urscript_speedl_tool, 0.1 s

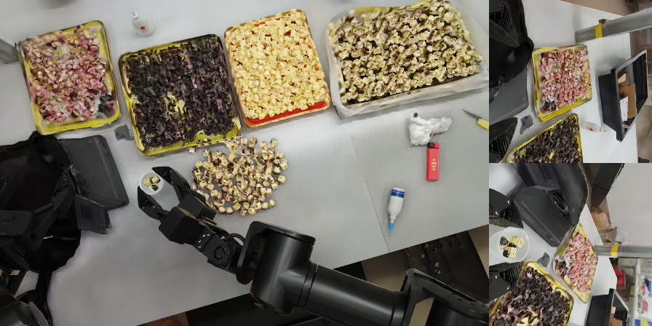R -248 793 35, -72 43 55, 60 0 80, 42. L -436 732 54, 0 59 81, 100 -1 1, 92. Camera 861, -6 99 9, 100 7 0

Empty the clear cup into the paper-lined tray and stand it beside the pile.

speedl(in_tool([0.000, 0.000, 0.000, 0.00, 0.00, 0.00]), a=5) # right
rq_move(162) # right
speedl(in_tool([0.000, 0.000, 0.000, 0.00, 0.00, 0.00]), a=5) # left
rq_move(0) # left
